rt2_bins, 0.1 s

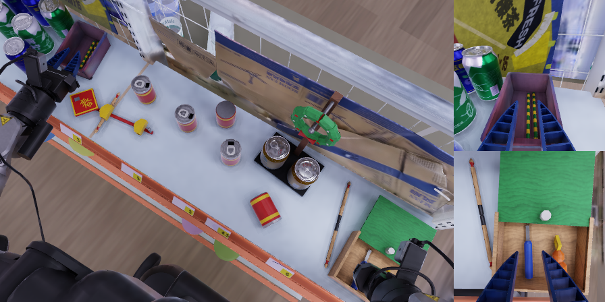R 333 -296 60, 35 0 -94, 2 -100 0, 35. L 418 631 62, 96 21 -19, 21 -98 1, 27. Camera 201 4 843, 25 15 -96, 52 -85 0

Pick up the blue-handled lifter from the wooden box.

0 128 128 124 128 128 128 171 128 128 128 128 128 128 186
